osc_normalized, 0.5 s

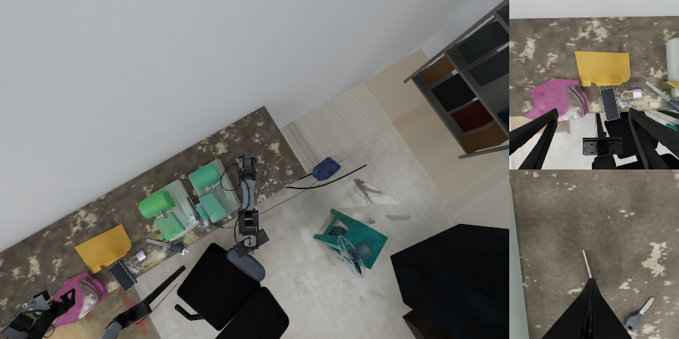R 397 -594 45, 30 -4 -95, -6 -100 2, 0. L 277 441 315, 46 -1 -89, -1 -100 0, 98. Camera 209 -545 1419, 12 -7 -99, -51 -86 0

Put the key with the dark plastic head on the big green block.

[0.005, -0.003, 0.000, 0.003, 0.000, -0.004, 1.00, 0.000, 0.000, 0.000, 0.000, 0.000, 0.000, -1.00]
